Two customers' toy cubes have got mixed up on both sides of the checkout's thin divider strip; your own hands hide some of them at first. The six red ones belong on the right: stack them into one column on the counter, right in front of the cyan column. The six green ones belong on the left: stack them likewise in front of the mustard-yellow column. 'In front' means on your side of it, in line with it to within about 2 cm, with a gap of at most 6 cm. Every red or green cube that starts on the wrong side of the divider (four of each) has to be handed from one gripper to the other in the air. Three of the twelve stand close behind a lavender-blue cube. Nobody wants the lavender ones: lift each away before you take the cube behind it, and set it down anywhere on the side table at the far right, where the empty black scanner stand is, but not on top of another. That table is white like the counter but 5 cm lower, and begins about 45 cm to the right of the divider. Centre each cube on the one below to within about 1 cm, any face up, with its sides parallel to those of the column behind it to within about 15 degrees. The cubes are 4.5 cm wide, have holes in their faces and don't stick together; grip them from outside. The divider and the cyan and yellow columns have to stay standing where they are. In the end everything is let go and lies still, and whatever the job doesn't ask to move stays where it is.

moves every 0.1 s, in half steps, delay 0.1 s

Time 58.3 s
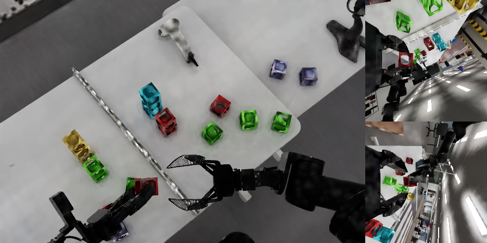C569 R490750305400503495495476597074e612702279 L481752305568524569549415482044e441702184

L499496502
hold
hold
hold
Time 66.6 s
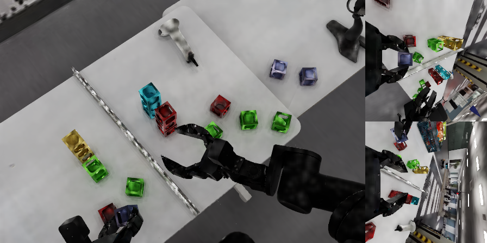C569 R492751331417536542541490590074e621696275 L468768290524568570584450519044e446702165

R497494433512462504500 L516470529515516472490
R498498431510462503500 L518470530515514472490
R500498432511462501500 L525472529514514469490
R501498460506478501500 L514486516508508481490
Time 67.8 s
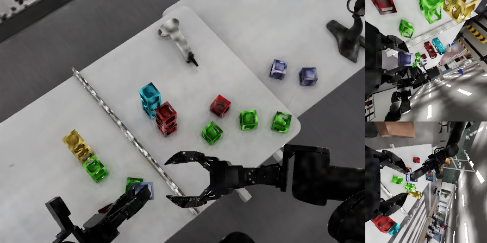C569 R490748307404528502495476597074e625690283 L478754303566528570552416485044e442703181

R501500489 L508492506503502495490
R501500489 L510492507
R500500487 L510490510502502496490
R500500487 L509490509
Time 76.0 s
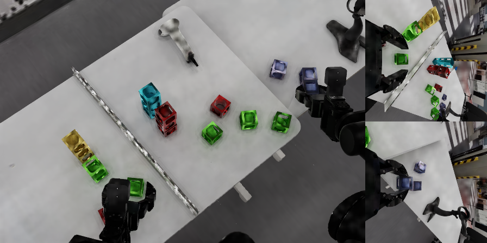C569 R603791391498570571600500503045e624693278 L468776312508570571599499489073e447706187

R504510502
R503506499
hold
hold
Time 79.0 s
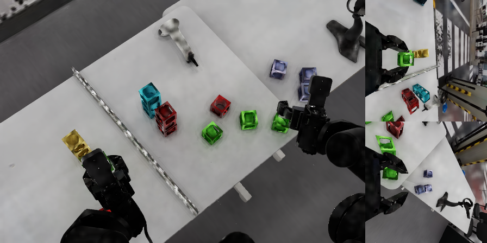C569 R587776369514579559597500478068e626694266 L445756320460571558582500557044e468713201

R471484482497504501500e484516487 L480500512500488500490
R476486481497506501500 L482504508500488500490
R472482485498506504500 L482504508500488500490e476490512
R476488485496506503500 L485502508500490500490e466488509
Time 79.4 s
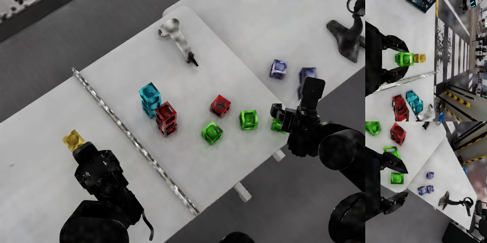C569 R582774365515580558597500474068e623697264 L442757322456571555578500563044e468712205

R484492491 L486500504
R488500493 L501502503
R491508491498502499500 L500506500
R490510490 L500506500e472492497
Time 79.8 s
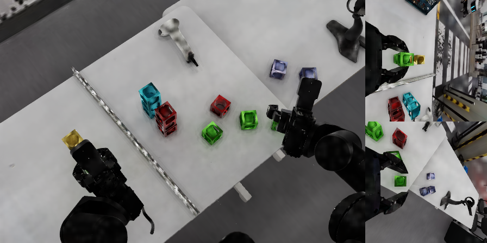C569 R580773363516581556596500472068e622698264 L440757323454571554576500565044e463711206

R490510493499504502500 L500506500e467490498
R493512492 L497504501
R497510494498502499500 L502504501
R497506496
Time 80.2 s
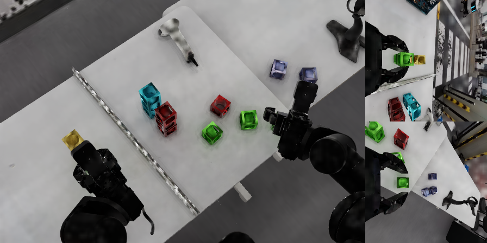C569 R578775362517582555595501470068e620700263 L440758323454571553576500565044e460710205

Le488496501
Le488496501
hold
hold
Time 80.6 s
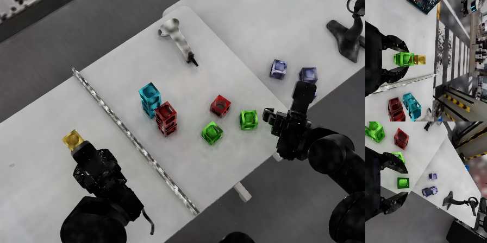C569 R577776362517582555595500470068e620700263 L440759323454571553576500565044e459709205

hold
hold
R501512498 L500514504
R501526498 L497530505
R499544497 L498534504
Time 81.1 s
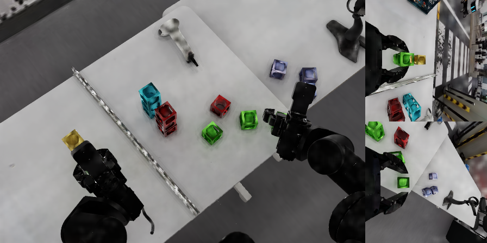C569 R578777362517582555595500470068e619700263 L440760323454571554576500565044e459709206

R498554499 L502528501
R498548499499500502490 L502518501e484494500
R498534499499500502490 L503512499e479492500
R499518502500500500460 L496504500501500503525
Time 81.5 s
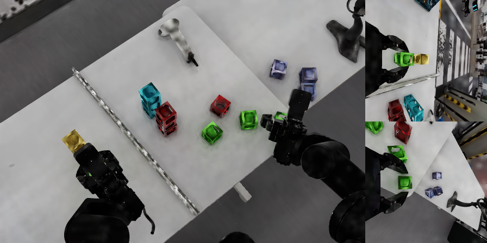C569 R578786361517582555595500470064e617702263 L440765324454571554576500565044e458709206

R500510500500500500460 L500504500500500500525
R499502502500500500460 L500504500500500500522
R500500500500500500460 L500502500500500500510
R498486499500500500460 L506488494
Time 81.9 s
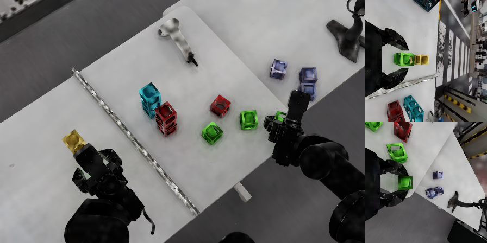C569 R578788361517582555595500470044e616703263 L439766324454571554576500565065e457708206

R498472499500500500460 L512478486
R496452500499494506490 L520464479503504499500e478496477
R494438499499488511490 L523458474504506500500e474496468
R481442485499480515490 L531464476512518507500
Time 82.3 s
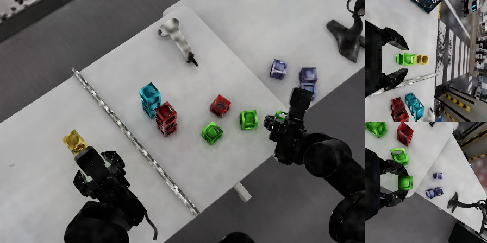C569 R577783360514583553596502473044e619700263 L442760320455570555576499564067e454708202

R461456470499474520490 L543476475518528509500
R456468458496472520490 L547494466519532510507
R455472458496474520490 L550492470520532509507
R452474458496474520490 L551496468519532510506
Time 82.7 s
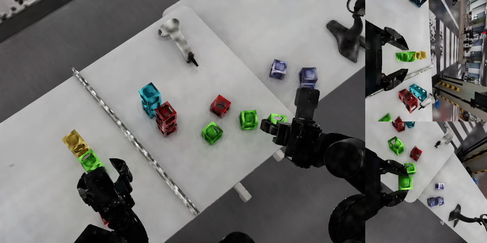C569 R569775354492585552598515489044e628693260 L449755316462559571587498549069e449707189

R451478456496472520490 L550496470519532510500
R451478456496472520490 L551500468518534509500
R451480456494474520490 L549500467519532510500
R448480456494474520490 L547502468519530510500
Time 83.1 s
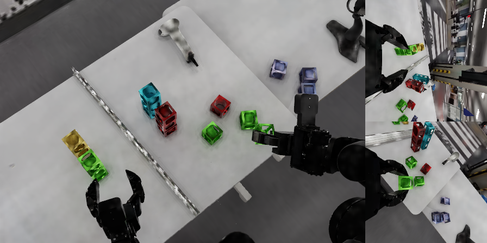C569 R558771344470584545595530507044e633687259 L458752311476543587596500527073e444704177

R447480458496474520490 L547508468516530509500
R447480460496474520490 L539506469516528509500
R446482462496472520490 L538504471516528509500
R445480464495472522490 L537508472514526508500
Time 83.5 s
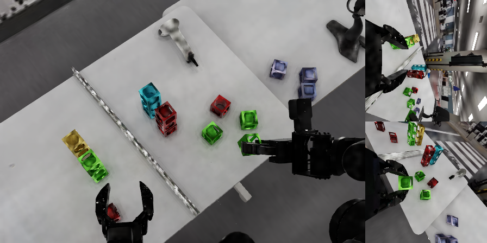C569 R546767335449579534586545523044e635683260 L467751306493529596600505506073e442701170

R447484463494474520490 L532508474514524508500e507500483
R443486463494474520490e494504524 L529508475514522508500
R439484465495472522490e491508529 L524508477511520508500
R440484468495474522490 L524504481511520508500
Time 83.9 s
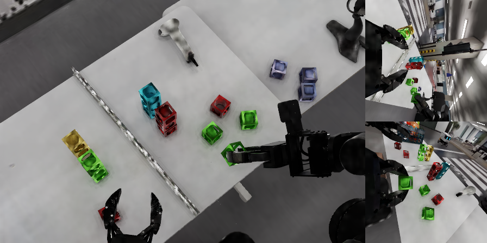C569 R534764327432571519572559537044e635683265 L474751302509518598599511489073e443700167

R442484469494474520490 L524504481511518506500
R438484467494472520490 L520504484511516506500
R439484470496472520490 L522502485511516506500
R439484470495474522490 L518504487509514505500
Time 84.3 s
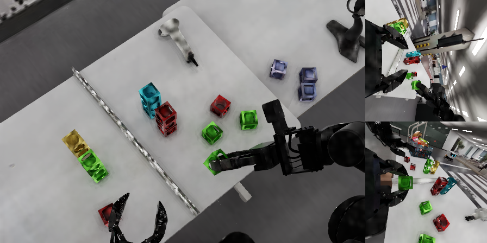C569 R521760320419559500551571548044e632685274 L480750298523509597595518476073e443701167

R439484470495474522490 L516502488509514505500
R439484470496474520490 L515502490507512504500
R436484470494472520490 L514502491506510506500
R436484470493472521490 L514502491504508505500
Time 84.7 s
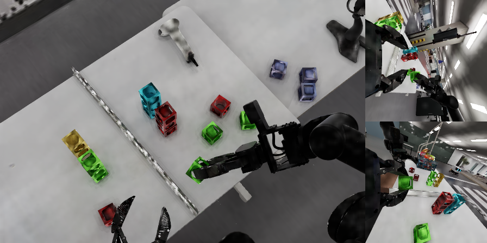C569 R510757314413547484533579552044e627689281 L483750296530505595593522470073e443702169

R436482475495474522490 L511500492504508502500
R463490485498486512490 L507500495
R466490487497486510490 L505500498
R464490483496484512490 L508500498
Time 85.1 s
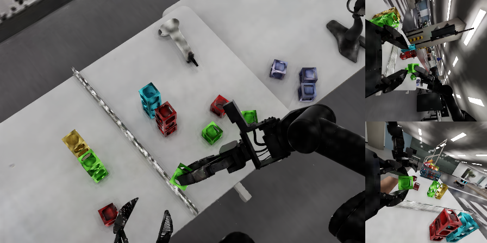C569 R500755309412536469515583553044e618694288 L484750294534504594591524466073e444702169

R457486484497484514490 L509500496
R475492491498490508490 L506500497
R480494494499494506490 L505502496
R481494492499494506490 L504502497
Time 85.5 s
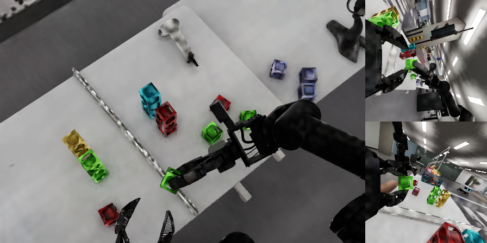C569 R494753307413529461505585553044e612696292 L485750294534503594591524466073e444702169

R481492490497494505490 L504502497
R483494493498496504490
R485494494500496504490
R486494492500496504490
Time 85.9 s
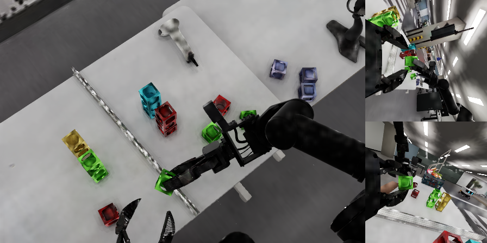C569 R490752305413526458500585552044e609698293 L486750294534503594591524466073e444702169

R487494495498496504490 L501500498
R487494495498496504490
R492496498
R496496498
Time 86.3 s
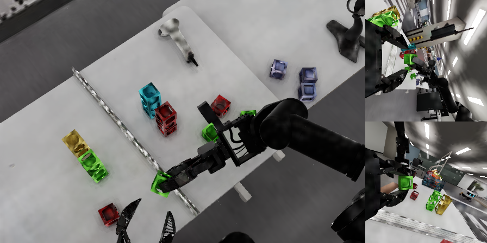C569 R488751304414524455497586551044e606699294 L486750294534503594591524466073e444702169

hold
hold
L501502514
L505502530
L512500550
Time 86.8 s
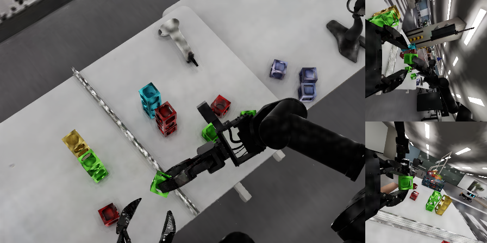C569 R488751304414524455497586551044e606699294 L486751295534504594591524466073e444703170

L517500561
L516498551503502499483
L510498537502502501483
L502502522500500500460
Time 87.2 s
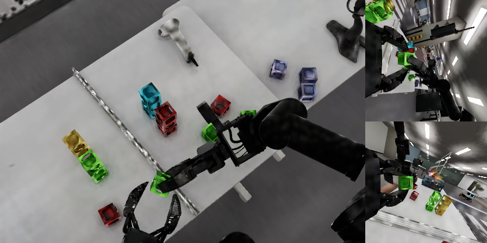C569 R488751304414524455497586551044e606699294 L490751305535503594591524466067e447706177

L502498513500500500460
L502498505500500500460
L501498503500500500460
R500500500499500502531 L501498503500500500460
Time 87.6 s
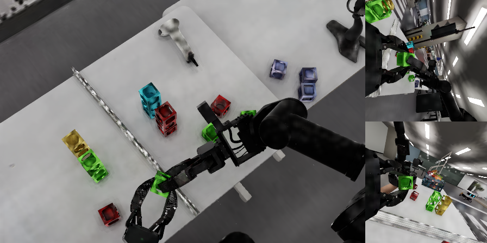C569 R488751304414524455497586551044e606699294 L490751307534503594591523466044e448706179

R500500500499500502531 L501498503500500500460
R511498506500500500528
R525496513501500498514
R543492525504502497505 L491496495
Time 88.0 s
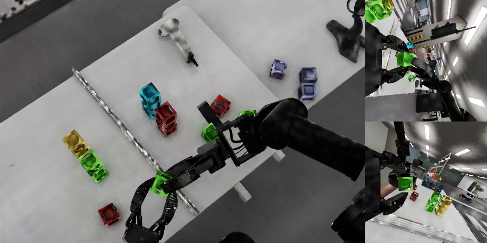C569 R489751304414523455496586551072e607698294 L490751307534503594591523466044e448706178

R551492532 L483496489498496499490
R551504541514508487500 L465496497493484496490
R544516549521516477500 L454492509489472492490
R540518549524516477500 L450486516488468489490
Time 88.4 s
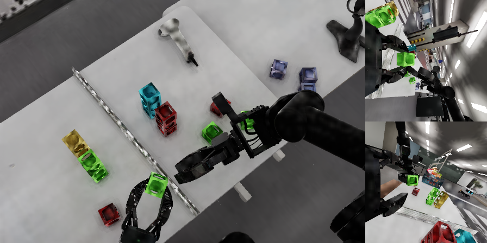C569 R497751311414531461504582556074e614693295 L485751307527506596594521472044e447705176

R538522548524516477500 L449484518488466489490
R536522551525516475500 L447486519488466489490
R534522550525516475500 L449486518486466488490e515506485
R532522551524516477500 L447486519485466490490e518510492
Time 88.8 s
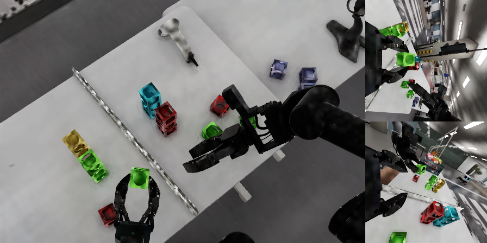C569 R505755322417552479526569568074e620689293 L474750311503515599599512495044e447705173

R533524549524516477500 L448482520488466489490
R534526550524516477500 L446482521488466489490
R533526549524516477500 L447486522488466489490
R532526551525516475500 L447484522488466489490
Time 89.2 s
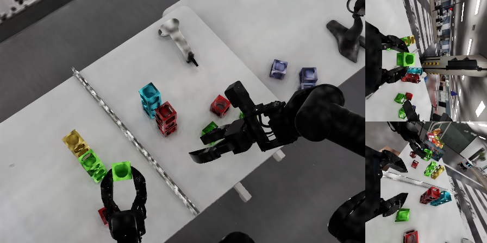C569 R511761332427568499545550574074e623687291 L463748314481526594598504519044e450707174

R530524550524516477500 L445484523487466491490
R530524550524516477500e490520485 L444482524489466492490
R528526549524516477500e485524485 L444482524489466492490
R512512529514510487500 L465490515492480494490
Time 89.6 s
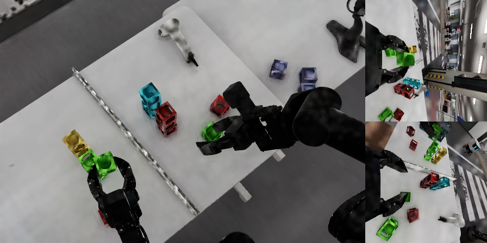C569 R518767343441578520561527575074e622689289 L452746318461538584591501542044e455710181

R512512524513508489500 L466490513494482494490
R518518530515510485500 L463498510491478495490
R515518526512510486500 L465490515494480494490
R509512516508506493500 L473496508495486497490
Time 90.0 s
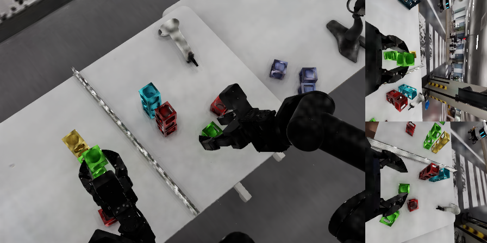C569 R521769349451581532568513572074e620692288 L446745321451544575584499555044e458712189

R508516511506504494500 L478502504496490498490
R509520509506504492500 L485508503496492498490
R505520507506504494500 L483508502496492498490
R505516507505504496500 L486506504496492498490
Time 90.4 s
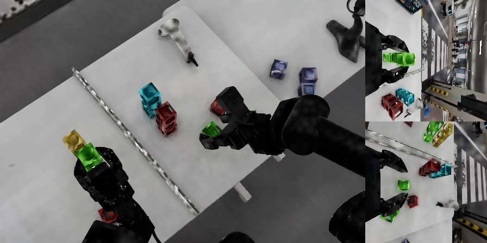C569 R522772351456582537571506570074e618694287 L443745322447547571580500560044e460712193

R507516508505504496500 L485506503496492498490
R507516508505504496500 L486506504496492498490
R505518507504504493500 L485506503496492498490e490494515
R503512506 L490504502e483492511
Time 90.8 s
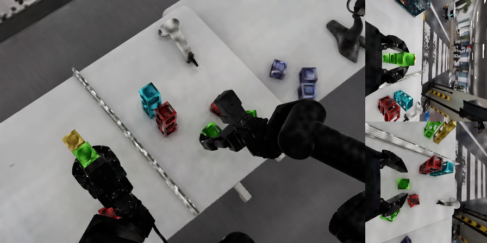C569 R523775352459582541573502569074e617696286 L441747323444550566577500564044e461712196

R503504504 L493500501
R505502503
R505502503
R505502503 L496502498
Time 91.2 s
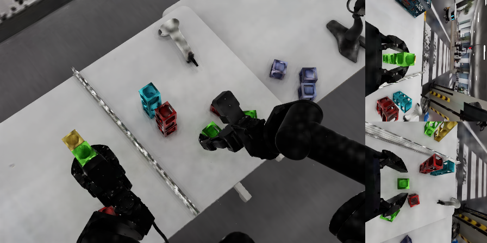C569 R523776352460582541573501568074e616696287 L440747323444550566576500565044e460712197

R505502503
R505502503
R504502502
R503502504
hold
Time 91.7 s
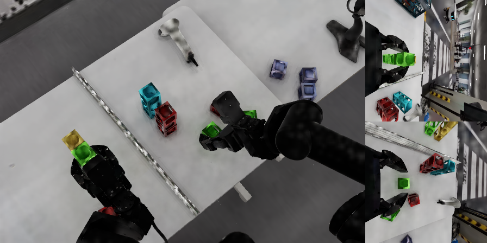C569 R523776352461582542573500568074e616696287 L440747323444550566576500565044e460712197

hold
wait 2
R500512500 L499516502
R500526500 L498532504
R499544497 L501534503
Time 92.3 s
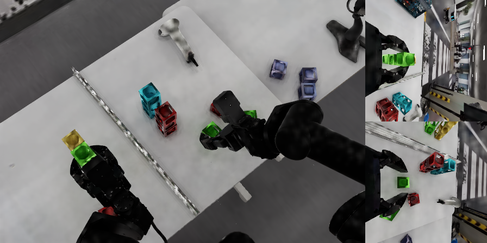C569 R524777353461582542573500568074e616697286 L439748323443550565576500566044e460712197

R497556494499502502500 L504528500
R498548492499502502483 L504520500
R498536492497500501483 L504514500e490496502
R496520498500500500460 L504508500501500498525e486494501
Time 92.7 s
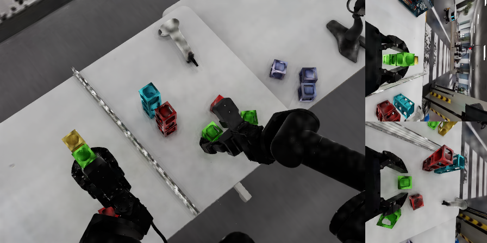C569 R524787353461582542574500568063e614699285 L439754323444551565576500565044e460712197

R496510498500500500460 L500502500502500501525
R496506495499500502460 L502500501500502500522
R499504497499500502460 L503502499499502502510
R500488496500500500460 L508490493
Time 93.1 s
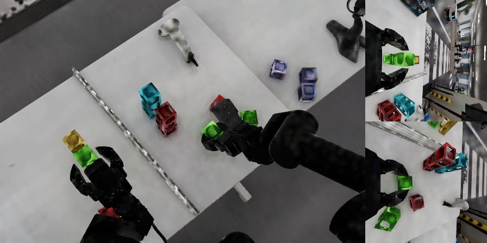C569 R523788353461582542574500568045e613699285 L439754323443550566576500565066e459711197

R501474494500500500460 L516480486
R496454495494496506490 L528472474
R495442493490494510490 L534468466502504501500
R484444480486488518490 L542478468507520504500
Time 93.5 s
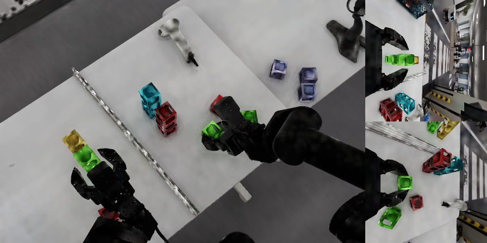C569 R523782351458582539572504569045e615697286 L442749320443549566576500565067e457711194

R469454461481484522490 L546492470511532508500
R465464452477484522490 L547502468513534509507
R463466451476484523490 L553504469513534509507
R465468452478484524490 L550506470513534509505
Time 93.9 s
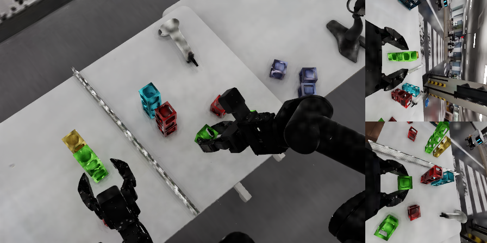C569 R517773343442579521562526574045e619692288 L450746314456539581588500548070e452709182

R466472453479484523490 L550510470513534509500
R465472452477484522490 L548510469510534510500
R462472452477484522490 L549514467510534510500
R463474451479484523490e489508503 L547512468513534509500
